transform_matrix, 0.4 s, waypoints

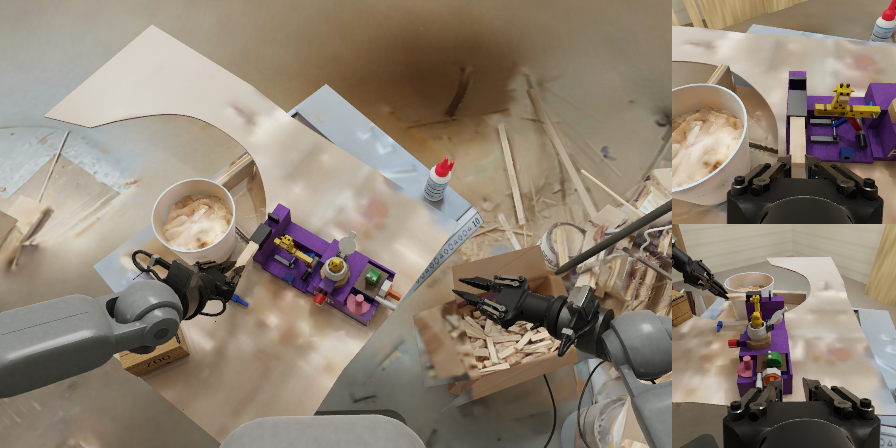R 393 -288 185, 48 69 -54, 82 -58 0, 25. L 475 131 107, 59 -33 -73, -51 -86 -2, 17. Camera 70 -43 1113, 44 -2 -90, -3 -100 1
right matrix: 0.316 0.817 0.482 0.393 0.443 -0.576 0.687 -0.288 0.839 -0.004 -0.544 0.185; gripper: 0.025
left matrix: 0.623 -0.511 0.592 0.475 -0.390 -0.859 -0.332 0.131 0.678 -0.024 -0.734 0.107; gripper: 0.017

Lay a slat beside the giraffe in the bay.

right matrix: 0.317 0.817 0.481 0.393 0.443 -0.576 0.687 -0.288 0.839 -0.004 -0.544 0.185
left matrix: 0.606 -0.519 0.603 0.484 -0.395 -0.854 -0.338 0.128 0.690 -0.033 -0.723 0.111; gripper: 0.000
